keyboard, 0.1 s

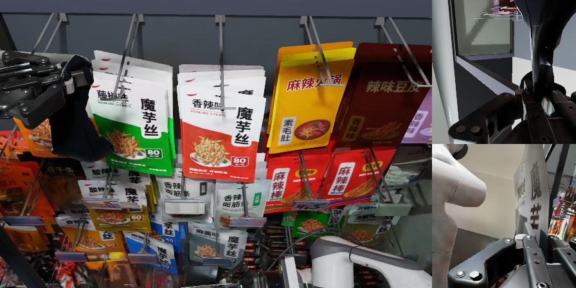R 15 942 365, -93 -33 -16, -9 -23 97, 8. L -168 342 411, 88 11 47, -47 0 88, 10. Camera 1326, 1 76 65, 100 -2 0

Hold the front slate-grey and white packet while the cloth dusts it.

R> d2 r8 k1 q1 x1 L> x10
